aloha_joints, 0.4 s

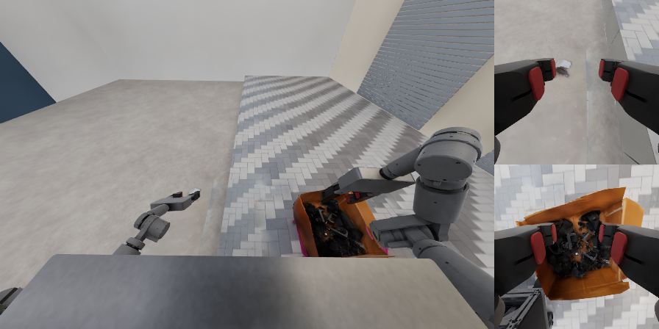R joints 148 -75 67 112 43 -140 -133, 512 -446 380, 28 -2 -96, -7 -100 0, 106. L joints -81 -91 107 -96 22 43 -28, 696 411 125, 73 0 -68, 1 -100 1, 106. Torso joints 39. Base. Camera 135 -3 976, 72 0 -70, 1 -100 1
[-1.413, -1.593, 1.863, -1.676, 0.378, 0.758, -0.497, 1.00, 2.591, -1.302, 1.162, 1.947, 0.744, -2.445, -2.317, 1.00, 0.039, 0.000, 0.000, 0.000]

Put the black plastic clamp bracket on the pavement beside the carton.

[-1.413, -1.593, 1.863, -1.676, 0.378, 0.757, -0.497, 1.00, 2.591, -1.302, 1.163, 1.947, 0.744, -2.445, -2.317, 1.00, 0.039, 0.008, 0.003, 0.000]
